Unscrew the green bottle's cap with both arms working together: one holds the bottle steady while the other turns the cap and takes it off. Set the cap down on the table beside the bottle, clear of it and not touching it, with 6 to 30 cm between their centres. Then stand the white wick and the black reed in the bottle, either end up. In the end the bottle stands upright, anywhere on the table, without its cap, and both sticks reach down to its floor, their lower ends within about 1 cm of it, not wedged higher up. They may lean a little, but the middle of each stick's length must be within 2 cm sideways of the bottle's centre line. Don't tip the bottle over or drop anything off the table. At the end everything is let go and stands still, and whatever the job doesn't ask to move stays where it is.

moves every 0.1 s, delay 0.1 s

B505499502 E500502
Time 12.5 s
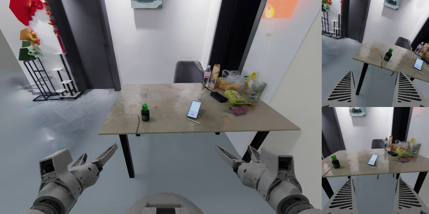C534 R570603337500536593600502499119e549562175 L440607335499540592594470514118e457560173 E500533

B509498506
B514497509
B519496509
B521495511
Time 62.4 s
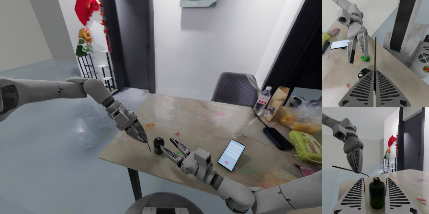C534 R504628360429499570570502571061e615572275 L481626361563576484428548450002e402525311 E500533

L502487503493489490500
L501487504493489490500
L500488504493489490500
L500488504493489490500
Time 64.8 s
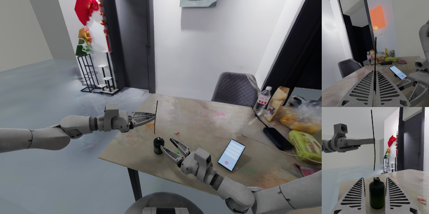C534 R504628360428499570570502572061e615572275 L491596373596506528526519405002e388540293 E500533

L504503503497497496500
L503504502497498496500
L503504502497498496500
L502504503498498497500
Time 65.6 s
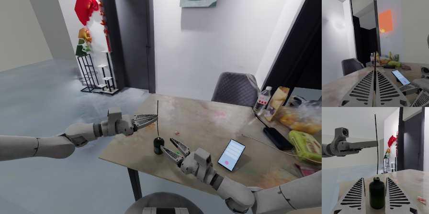C534 R504628360428499570570502572061e615572275 L494599375594500534534508406002e390544294 E500533

L500498501
L499497501
L499498501
hold
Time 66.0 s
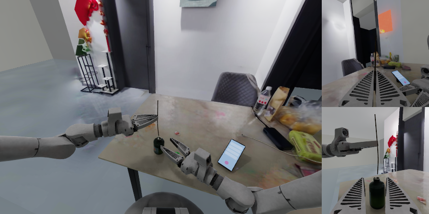C534 R504628360428499570570502572061e615572275 L494599375594499534534508406002e390545294 E500533

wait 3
L501504500
L502508500
L502509499
L502507499
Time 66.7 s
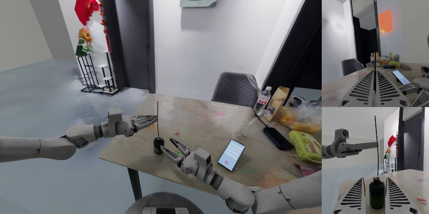C534 R504628360428499570570502572061e615572275 L494600375594499534534508407002e391546295 E500533

L501508499
L501510499
L501513497
L502515496
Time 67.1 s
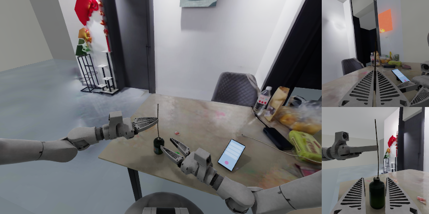C534 R504628360428499570570502572061e615572275 L494604375594499535535509407002e392549296 E500533

L503518495
L503521494
L503523493
L503524494
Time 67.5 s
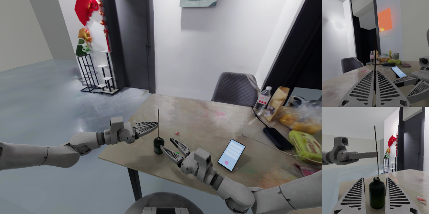C534 R504628360428499570570502572061e615572275 L495610373594499535535509407002e395553297 E500533

L503524495
L503522496e509518498
L502515497e505513497
L502517495
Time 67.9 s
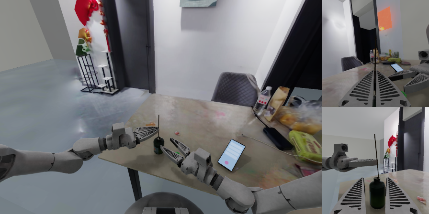C534 R504628360428499570570502572061e615572275 L495617373594498535535509407002e399560297 E500533

L502515496
L501511499
L501509500
L501505500
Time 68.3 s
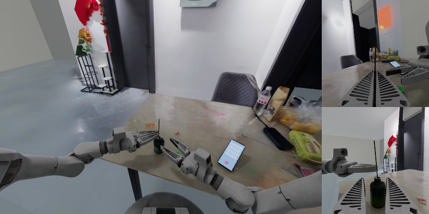C534 R504628360428499570570502572061e615572275 L495623372594499535535508407002e402564297 E500533

L501504499
L501505500
L501506500
L501506500
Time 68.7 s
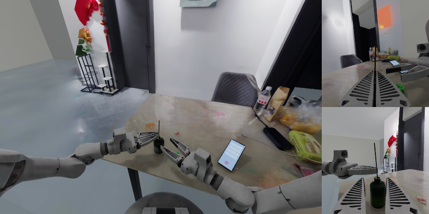C534 R504628360428499570570502572061e615572275 L495625372594499535534508407002e403565297 E500533

L500506500
L501504500
hold
hold
